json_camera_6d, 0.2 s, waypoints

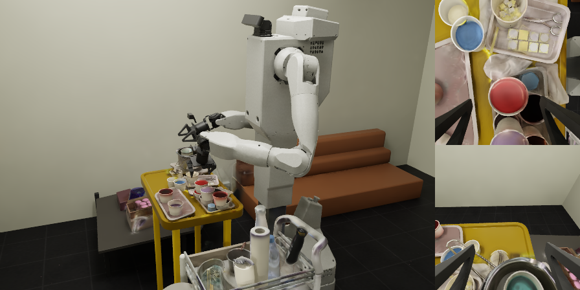R -194 -44 2193, -88 45 -16, -33 -33 89, 89. L -85 142 1975, -12 77 63, 94 -12 32, 89. Camera 937, 0 -94 -34
{"right": {"position": [-0.194, -0.044, 2.193], "rotation": [-0.342, -0.834, -0.434, -0.327, -0.327, 0.887], "gripper": 0.089}, "left": {"position": [-0.085, 0.142, 1.975], "rotation": [-0.320, -0.632, 0.706, 0.940, -0.121, 0.318], "gripper": 0.089}}

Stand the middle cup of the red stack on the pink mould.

{"right": {"position": [-0.194, -0.044, 2.193], "rotation": [-0.342, -0.834, -0.434, -0.327, -0.327, 0.887], "gripper": 0.090}, "left": {"position": [-0.080, 0.150, 1.978], "rotation": [-0.321, -0.631, 0.706, 0.942, -0.133, 0.309], "gripper": 0.090}}
